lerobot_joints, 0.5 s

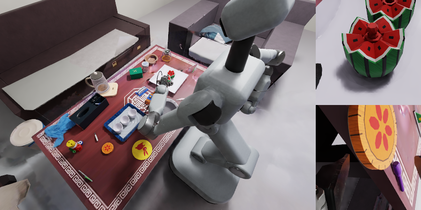R joints -112 30 -29 100 5 -15 88, 46 -395 57, 82 -34 -45, 32 -37 87, 61. L joints 26 -71 45 -83 -40 18 -1, 479 -207 101, 42 -74 -53, -87 -50 -1, 93. Camera -49 535 1035, 36 -43 -83, -76 -65 0
{"right_j1.pos": -112.0, "right_j2.pos": 30.1, "right_j3.pos": -28.8, "right_j4.pos": 100.1, "right_j5.pos": 5.4, "right_j6.pos": -14.6, "right_j7.pos": 87.5, "right_grip.pos": 60, "left_j1.pos": 26.4, "left_j2.pos": -71.0, "left_j3.pos": 44.8, "left_j4.pos": -83.1, "left_j5.pos": -39.7, "left_j6.pos": 18.2, "left_j7.pos": -1.0, "left_grip.pos": 93}

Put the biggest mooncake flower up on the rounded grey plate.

{"right_j1.pos": -116.4, "right_j2.pos": 42.1, "right_j3.pos": -18.4, "right_j4.pos": 84.1, "right_j5.pos": -10.8, "right_j6.pos": -16.5, "right_j7.pos": 86.3, "right_grip.pos": 60, "left_j1.pos": 26.4, "left_j2.pos": -71.0, "left_j3.pos": 44.8, "left_j4.pos": -83.1, "left_j5.pos": -39.7, "left_j6.pos": 18.2, "left_j7.pos": -1.0, "left_grip.pos": 93}
